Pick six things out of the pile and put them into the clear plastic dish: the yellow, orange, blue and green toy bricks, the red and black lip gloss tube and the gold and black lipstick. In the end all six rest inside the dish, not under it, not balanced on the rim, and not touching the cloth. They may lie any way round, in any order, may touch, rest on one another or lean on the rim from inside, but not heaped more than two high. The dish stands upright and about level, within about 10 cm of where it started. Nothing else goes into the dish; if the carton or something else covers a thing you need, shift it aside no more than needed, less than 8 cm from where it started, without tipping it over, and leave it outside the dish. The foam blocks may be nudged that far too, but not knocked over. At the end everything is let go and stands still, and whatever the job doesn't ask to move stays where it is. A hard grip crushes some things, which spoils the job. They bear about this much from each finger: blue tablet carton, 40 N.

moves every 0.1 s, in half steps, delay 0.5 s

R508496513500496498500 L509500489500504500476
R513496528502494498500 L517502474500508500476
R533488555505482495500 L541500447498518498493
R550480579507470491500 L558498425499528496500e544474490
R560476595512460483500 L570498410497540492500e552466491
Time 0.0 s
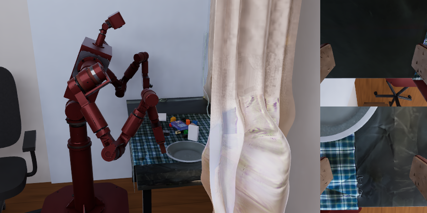C520 R500687611525597504512501401074e448674585 L472686813501600501512501401074e430667827

R565474603515452480500 L579496405497550492500
R565472607515448480500 L579496401497554492500
R565472607515444478500 L579496401497554490500
R565472605515446478500 L579498401497552490500
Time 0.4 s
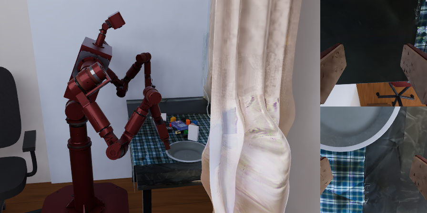C520 R507684621530595510525503403074e452673589 L481685803503600499500499400052e436665825

R567472605517450480500 L579498401497550492500
R562478601514454484500 L575502407497544492500
R556484596512460485500e533480559 L568504412497540492500
R544506578507480493500e518490565 L547524435499522496500
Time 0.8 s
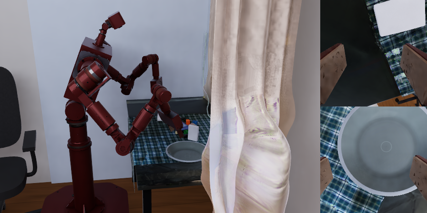C520 R521678641537588530557504418074e459671595 L496685787508600495467498406051e446658821

R532526565 L530542457
R517526542 L513538475
R505522523 L500528488
R501514510 L497516494
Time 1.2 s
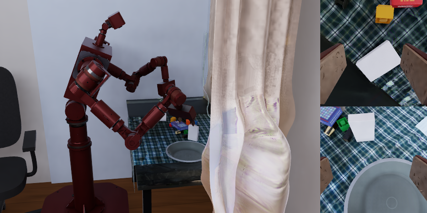C520 R537673666533577555586499450074e466667602 L516685765513598488433500426051e456650811

R498506504e496502518 L497506496
R496504501e496502518 L495504495
R494504503 L495504495
R496504503 L497502496
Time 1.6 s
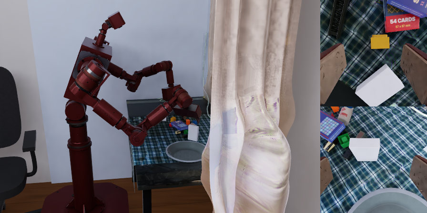C520 R542676674533576556587499450074e468666610 L520691759514598487431500427051e458648807

R496504503 L496502498
R496502501
hold
hold
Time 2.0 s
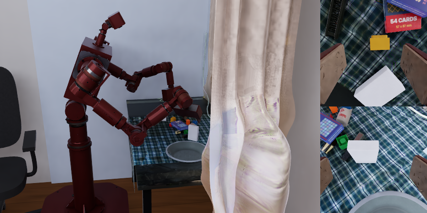C520 R543676675533576556587499450074e468666612 L520692759513598487431500427051e458648806

hold
hold
R498500512494502503500 L494512499500496502500
R497500522487504508500 L486526496500492502500
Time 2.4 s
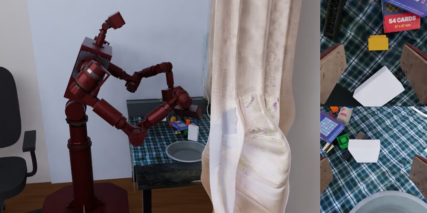C520 R543677675533576556587499451074e468666613 L520692759513598487431500428051e458649806

R496512528489504507500 L491540495500494500500
R496524530492502503500e490500543 L497550494
R504536529e482506542 L501548496
R512542530 L504542497
R515544528 L504530497
R515544528 L502522496
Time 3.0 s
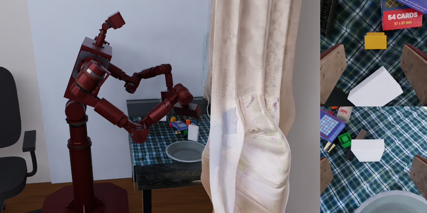C520 R542678678531580551586500449074e469665616 L518696758513598488433499426051e456651806

R515542526e486502528 L500512498500500500460
R513540524e486500532 L500504498500500500460
R510530517 L500502498500500500471
R506518513 L500500500500500500471
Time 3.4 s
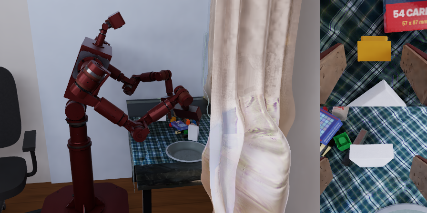C520 R544685684530582549586499448074e467665623 L519706757513598488434500425051e454654805

R505510507500500500481 L500500500500500500471e505492509
R502504502500500500481 Le505492509
R500502500500500500494e494500511
Re494500511
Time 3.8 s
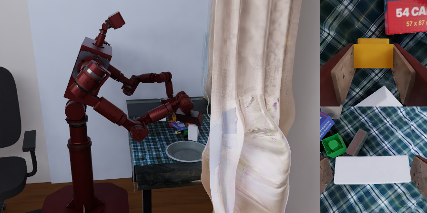C520 R547695690530582549586499448074e465665628 L519708757513598488434500425030e453654805

hold
hold
hold
hold
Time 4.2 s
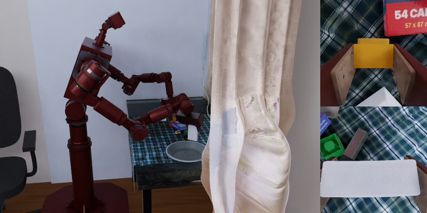C520 R548697691530582549586499448057e465665629 L519708756513598488433500426030e454654805

hold
R504490501 L500484502
R508480501 L498468504
R520488503502502500500 L482450498
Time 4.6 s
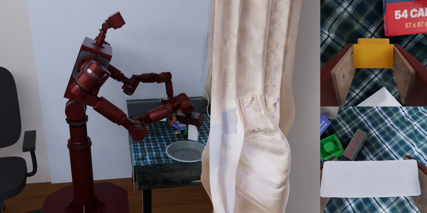C520 R548697691530582549586499448056e465665630 L519708756514598488433500426030e454653805

R530498504 L469436488
R522504505 L446460463
R510510503e496498514 L425488440
R502508500500500498517e490502513 L418498415
R500502502502500500517 L420500401
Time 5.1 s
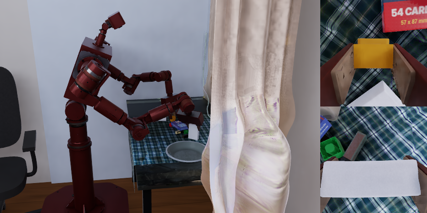C520 R549695691530582549585500448056e466663631 L517702757513598488433500425030e454653805

L436500389500500500490
L449502380e504486426
L465512395e510480441
L479522413
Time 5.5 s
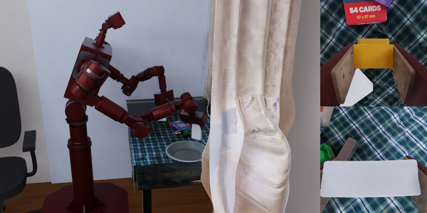C520 R553696692531582549585500447063e468661632 L506696747513598488434500425030e453655802

L489536446
L495548477
Re493500511 L499538494e508496513
Re492500513 L498524500e516488518
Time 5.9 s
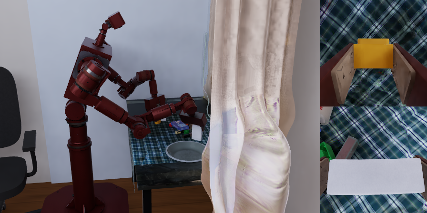C520 R552697692530582549585500448073e467662632 L491698720512599488434499425030e450656787

L502512502500500500514
L500504500500498500514
L500502500500500500507
Le509492505
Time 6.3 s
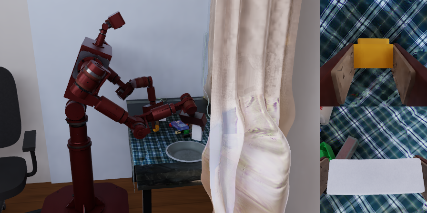C520 R553696692530581549585500448073e467662633 L490705713513598488434500425030e450656781

Le509492505
hold
hold
hold
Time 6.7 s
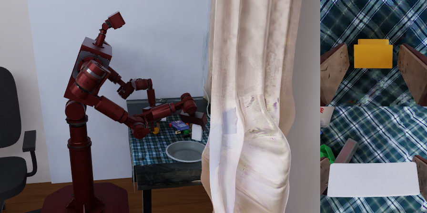C520 R553696692531581550585500448073e467661634 L490708713513598488435500424045e451655783

R493486489 L498480500
R488470480 L498462502
R480446467 L518444516502496498500
R473428456 L537432529502492498500e542454520
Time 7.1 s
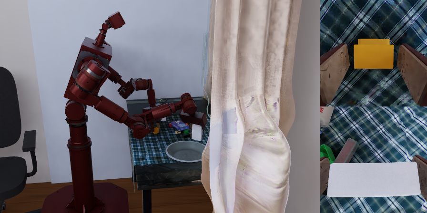C520 R553696692531581550585500447073e467661634 L490708714513599489434500425045e452654784

R452448478496502501500 L574454548501472494506e541452529
R434474499494504503500 L610478569503452490506
R409508533487506508474 L619486576505444491500
R392536557480510514474 L619486576505442491500
R382542567476510517493 L619488574505442491500
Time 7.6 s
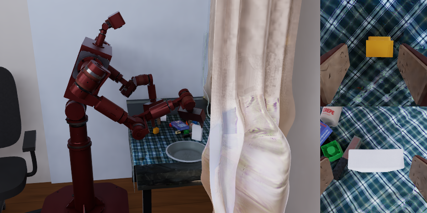C520 R549687687530581550585500448073e466662633 L492699715513599489436500424045e455650785

R380542567473510519500 L618492572503442490500
R382540567476510517500 L594510554503466492500e522454489
R385540566478510517500e462494547 L568530537501492496500e513466490
R400534558482508514500e472494533 L541532523
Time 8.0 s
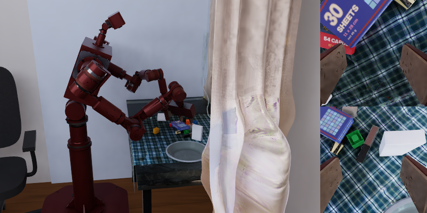C520 R533684689529586542583500444053e460665637 L515694730521598499467506406050e462641788

R417528546487504508500 L515528508
R446518531491502505500 L504514501
R467510520
R485504508e504502497 Le506486501
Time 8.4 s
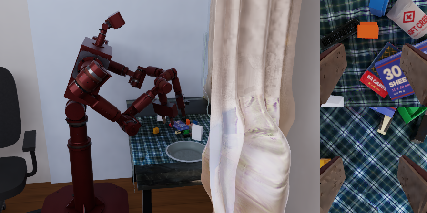C520 R507694703519596523577500436049e449665650 L537695743526596509500509400050e466633785

R496500501e509502493 Le506486501
hold
hold
hold
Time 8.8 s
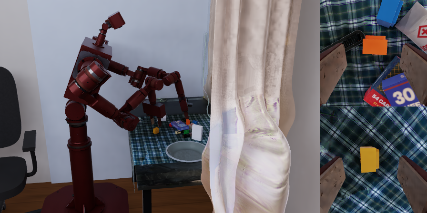C520 R492699712513598514575499434049e443665656 L541699746527596509500509400050e466632784

hold
hold
hold
hold
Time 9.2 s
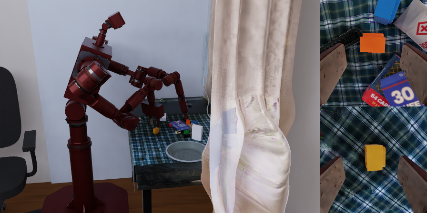C520 R490700713513598513575499434049e443665655 L540700745526596508500509400050e467631784

R504512501 L506514501500504502500
R508524499 L510528501500506502500
R508528499 L510534501
R506530501e512506485 L510538501
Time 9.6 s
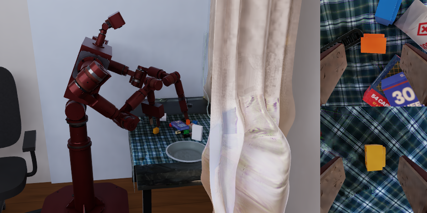C520 R490700713513598513575499434049e443665655 L541699745526596509500509400050e467631784

R504524502e514504486 L508530501
R502518502 L504520501
R502510502500500502460 L502510498500500500460e502490496
R500506500500500502460 L502504498500500500460e506488503
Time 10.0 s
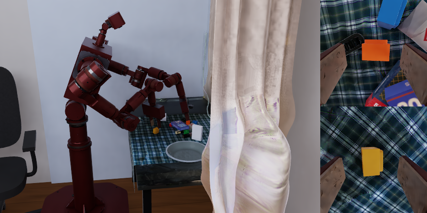C520 R492702713513598513575499433049e443665654 L543703746526596508498509400050e467631783

R500502500500500500477 L502502500500500500470
R500500500500500500478 L500500500500500500470
R500500500500500500478 L500500500500500500470
hold
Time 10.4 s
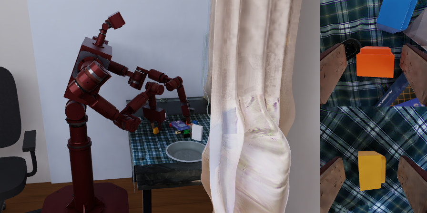C520 R492707713513598513575499434037e444667652 L544708746526596508497509400041e465631778

R498480500 L500484498
R498462498 L501468496
R501438490 L499440490
R502416486 L498420486
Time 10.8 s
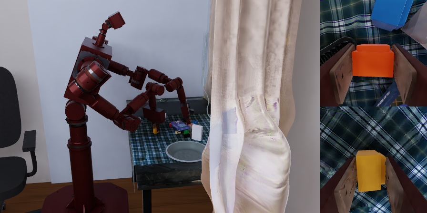C520 R492708713512598513575499434024e445666652 L544709745526596508497509400031e466630779

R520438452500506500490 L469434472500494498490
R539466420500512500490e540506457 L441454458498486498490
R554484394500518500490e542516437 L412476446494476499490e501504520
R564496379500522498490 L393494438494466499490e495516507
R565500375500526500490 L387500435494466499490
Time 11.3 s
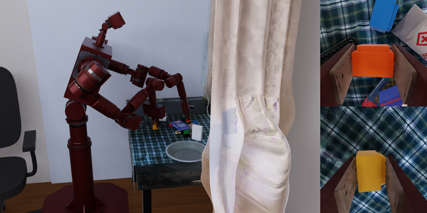C520 R492698711512599512575499433024e448665652 L544700744526596508497509400031e468627781

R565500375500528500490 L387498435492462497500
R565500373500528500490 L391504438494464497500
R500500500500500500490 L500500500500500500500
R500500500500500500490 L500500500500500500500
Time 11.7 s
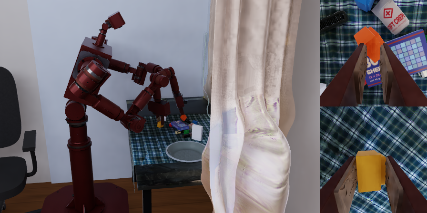C520 R503690690514598511566499425024e456665643 L526690732525596509518505402000e468627784

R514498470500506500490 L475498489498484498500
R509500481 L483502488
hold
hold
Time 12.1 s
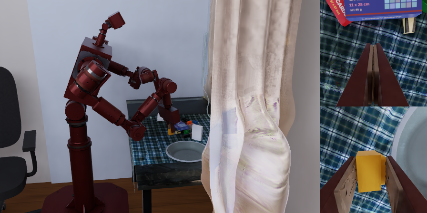C520 R513690671515598509554499416024e461667631 L509691721524596510536501407000e465632780

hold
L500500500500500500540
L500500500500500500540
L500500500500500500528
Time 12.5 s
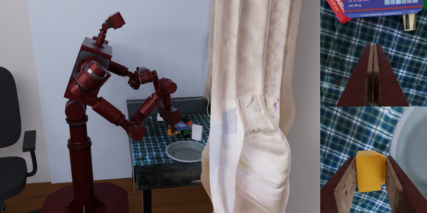C520 R514690669516598509552499415024e461668631 L507691720524596511539501408000e465632779

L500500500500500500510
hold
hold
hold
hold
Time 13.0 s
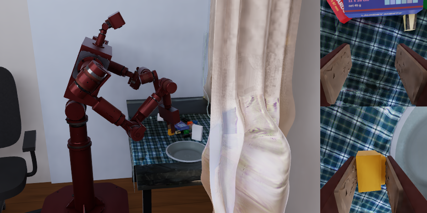C520 R514690669516598509553499415024e461668631 L507691720524596511539501408044e465632779

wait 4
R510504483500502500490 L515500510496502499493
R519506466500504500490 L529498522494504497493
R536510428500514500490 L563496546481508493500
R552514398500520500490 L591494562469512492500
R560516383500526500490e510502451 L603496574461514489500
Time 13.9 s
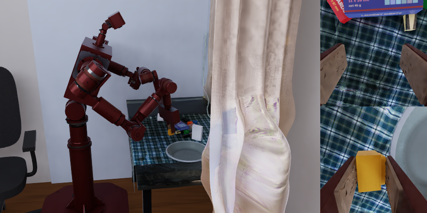C520 R514690669516598509553499415024e461668630 L507691720524596511539501408050e465633780

R565516373500530500490e512498451 L607496576455516486500
R557522384500526500490 L588516556475508491500
R552526398500522500490 L563538528494500499500
R535538432500512500490 L534534504
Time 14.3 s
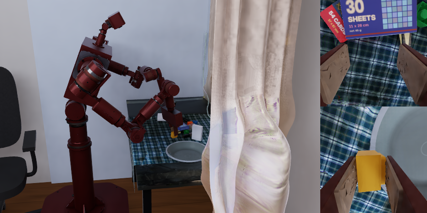C520 R521692655517598508546499411024e463668623 L521690730529596496533486407044e466634794

R519550462 L513526494
R506542485 L505514493
R501528496 L500504498
R500516500500502500514
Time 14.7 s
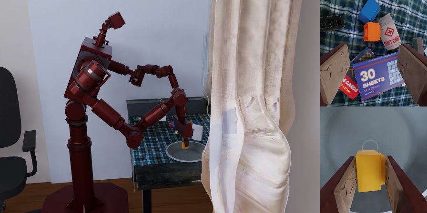C520 R532696633518598505530500404024e465668614 L539692741534591476524466409044e464637810

R500506498500502500513e496502514
R500502498500500500505e498500514
hold
hold
